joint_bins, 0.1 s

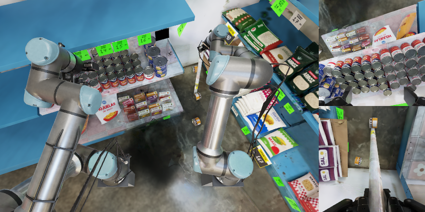R joints 80 -49 84 -148 -79 -29, 812 -253 578, 41 12 -90, -36 93 -4, 28. L joints 73 -127 112 -102 -82 -16, 367 375 932, 47 1 -88, -3 100 0, 88. Camera -148 40 1589, 45 1 -89, 0 -100 -2

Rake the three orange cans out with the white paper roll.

128 126 129 131 127 128 0 128 128 128 128 128 128 255
